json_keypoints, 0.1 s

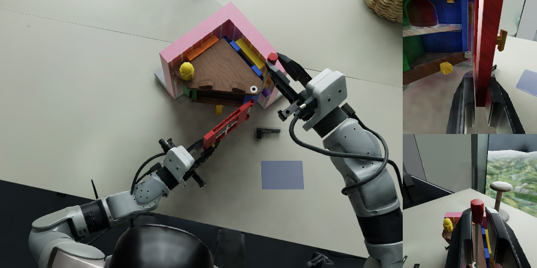R 363 -86 336, 64 76 0, 76 -64 0, 13. L 287 -16 80, 78 -62 0, -62 -78 0, 9. Camera 77 -32 936, 25 5 -97, 20 -98 0
{"right": {"points": [285.3, -177.4, 335.3, 349.9, -74.9, 335.8, 375.4, -96.4, 335.9]}, "left": {"points": [193.5, 59.2, 80.5, 278.2, -27.1, 80.4, 296.3, -4.5, 80.5]}}

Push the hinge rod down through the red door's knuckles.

{"right": {"points": [285.2, -177.6, 335.3, 355.0, -79.4, 335.9, 370.3, -92.3, 335.9]}, "left": {"points": [195.0, 53.2, 81.8, 282.2, -29.9, 81.1, 294.7, -14.3, 81.5]}}
